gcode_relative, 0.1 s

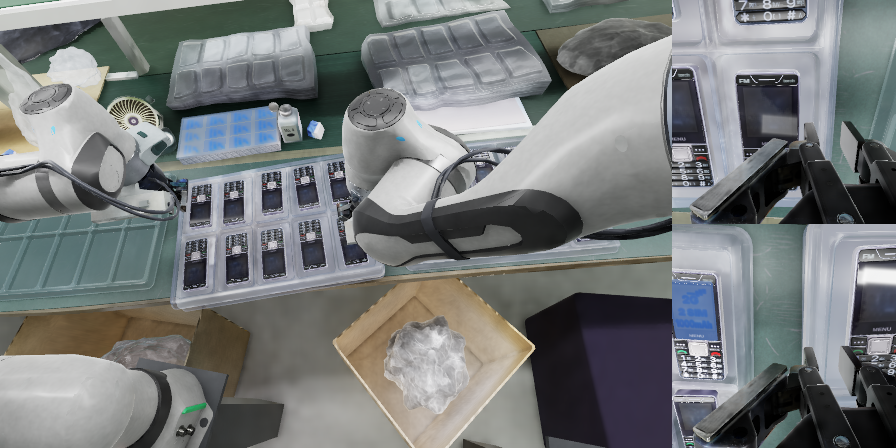R 410 52 78, 9 2 -100, -31 95 0, 24. L 390 498 79, 8 2 -100, -31 95 0, 25. Camera 74 13 705, 45 16 -88, 17 -98 -9

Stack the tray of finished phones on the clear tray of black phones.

T1 G91 G1 X0.2 Y0.3 Z-1.9 A0.0 B0.0 C0.0 S24.5
T2 G91 G1 X0.5 Y0.1 Z-1.8 A0.0 B0.0 C0.0 S24.3
